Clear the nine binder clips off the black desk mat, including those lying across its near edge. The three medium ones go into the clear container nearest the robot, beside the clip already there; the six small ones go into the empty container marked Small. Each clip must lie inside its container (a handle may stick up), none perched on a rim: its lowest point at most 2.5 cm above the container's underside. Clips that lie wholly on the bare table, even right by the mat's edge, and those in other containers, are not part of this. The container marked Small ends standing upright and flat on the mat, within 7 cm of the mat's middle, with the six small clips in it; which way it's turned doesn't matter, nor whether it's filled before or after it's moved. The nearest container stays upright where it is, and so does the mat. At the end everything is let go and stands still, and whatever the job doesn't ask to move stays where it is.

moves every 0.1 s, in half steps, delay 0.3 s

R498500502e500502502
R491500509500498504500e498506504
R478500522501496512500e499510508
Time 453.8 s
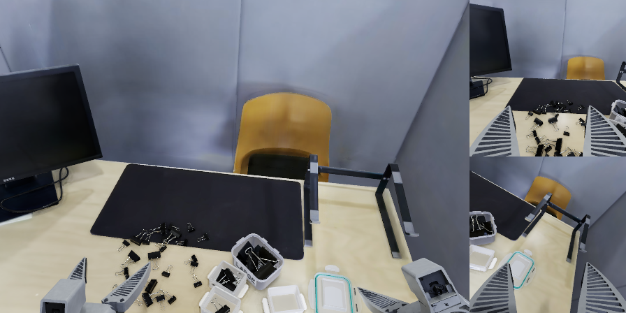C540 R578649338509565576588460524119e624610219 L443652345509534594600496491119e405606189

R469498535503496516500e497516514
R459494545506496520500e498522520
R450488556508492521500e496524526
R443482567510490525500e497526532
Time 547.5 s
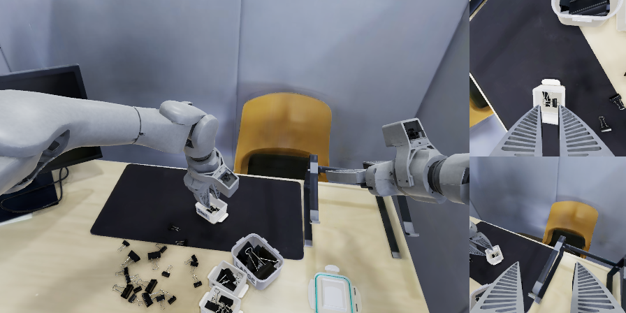C540 R563632394475566571593496536089e625604274 L489679415506597523441522422027e439556331

L388506455470452498500e494508500
L432494473480468498500e496504500
L471494492492486499500e498504500
L494500498
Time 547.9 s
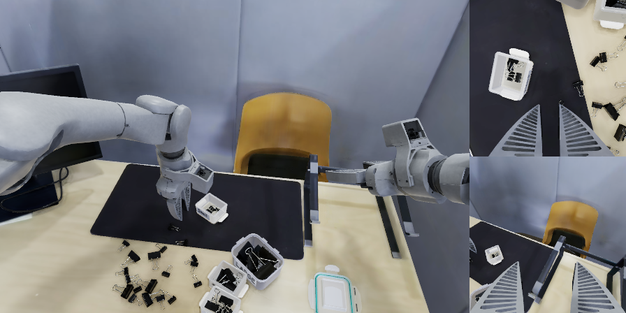C540 R563632394475566571593496536089e625604274 L466685407501600502467503406027e439557331

L500504496
L500504496
L502506494
L502506494
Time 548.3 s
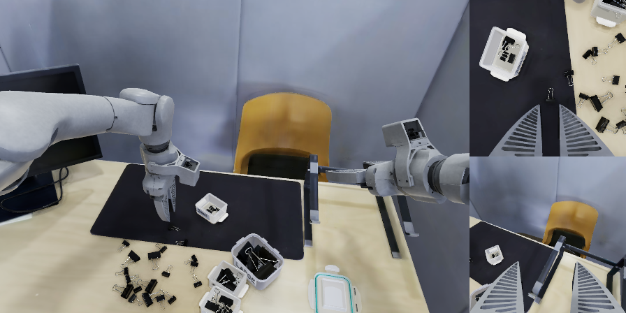C540 R563632394475566571593496536089e625604274 L460683405502600497477498403027e438557331

L500504496
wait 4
L500514498500502502500
L502528498500506502500
L502536500502506502500
L498540502502506502500
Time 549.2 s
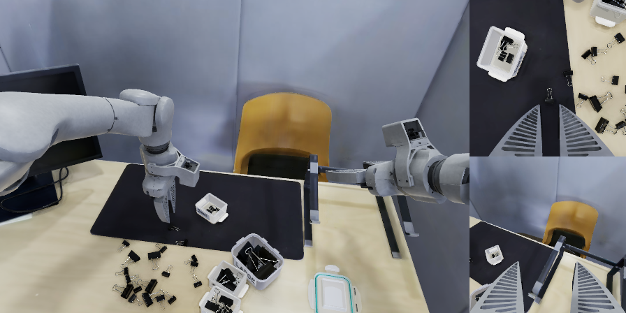C540 R563632394475566571593496536089e625604274 L460684405502600496477497403027e439558331

L498534500
L498530502
L496520504
L496514504
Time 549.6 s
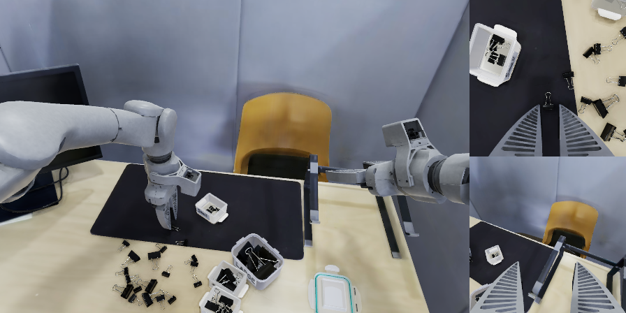C540 R563632394475566571593496536089e625604274 L460691404501600496474497404027e440561332

L498506504502500500483
L498502504502500500483
L498500504500500500492
L498500504500500502494e510498501
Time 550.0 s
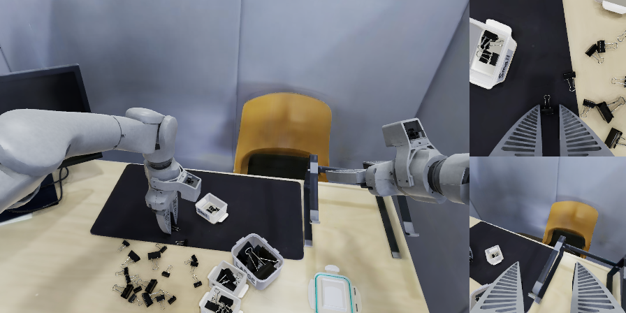C540 R563632394475566571593496536089e625604274 L460695404501600496474497404027e440564332

L498500504502500502494
L500498504502502500494
L500482502
L500466502
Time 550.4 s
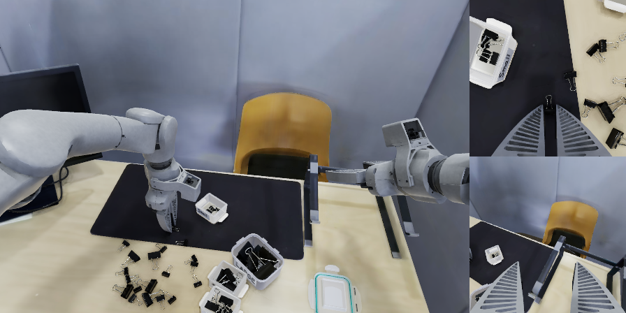C540 R563632394475566571593496536089e625604274 L460695404501600496474497404017e441564332

L498438506
L497418508
L499442510
L499474508
